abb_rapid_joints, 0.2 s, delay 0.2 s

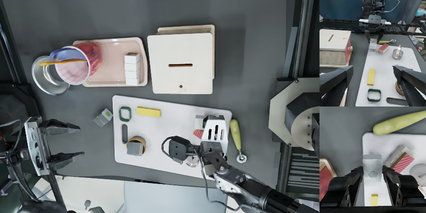R joints 7 -14 53 -3 39 17, -27 -210 59, 1 20 -98, -99 11 1, 36. L joints 7 -30 64 29 -21 -29, 4 114 214, -7 -96 -28, -100 5 8, 61. Camera 352 -250 714, -43 24 -87, -10 -97 -22
T_ROB_R: MoveAbsJ [6.7,-13.9,52.8,-3.3,38.5,16.6], vmax, fine, tool0;
T_ROB_R: g_MoveTo 35.8;
T_ROB_L: MoveAbsJ [6.7,-29.9,64.4,29.3,-20.8,-29.0], vmax, fine, tool0;
T_ROB_L: g_MoveTo 60.8;

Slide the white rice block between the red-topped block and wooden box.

T_ROB_R: MoveAbsJ [6.2,-11.8,53.5,-3.4,36.8,16.9], vmax, fine, tool0;
T_ROB_R: g_MoveTo 24.6;
